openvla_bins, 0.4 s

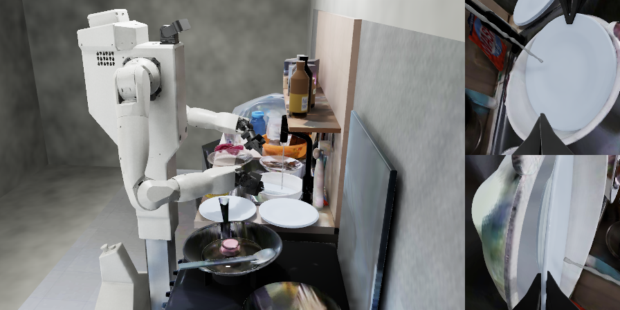R 139 157 1978, 55 31 78, 35 -93 12, 3. L 144 -7 2159, 35 70 -62, -77 60 25, 0. Camera 1010, 0 -94 -34

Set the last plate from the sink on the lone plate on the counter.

103 97 94 165 149 101 0 128 128 128 128 128 128 0
